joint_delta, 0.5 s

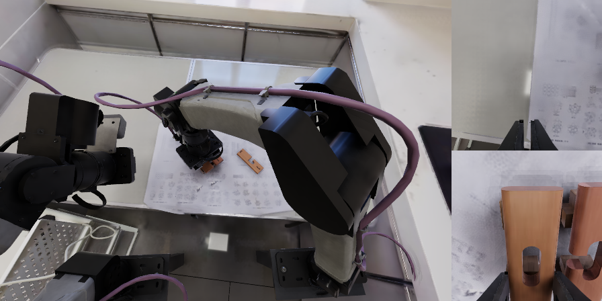R joints 45 122 88 -58 0 8, 273 43 39, -3 -4 -100, 61 -80 1, 28. L joints -8 55 41 -50 -4 -9, 227 210 145, 44 1 -90, 3 -100 0, 4. Camera 57 1 552, 44 -4 -90, -4 -100 3

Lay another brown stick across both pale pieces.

R502494490516496496488 L500500500500500500499
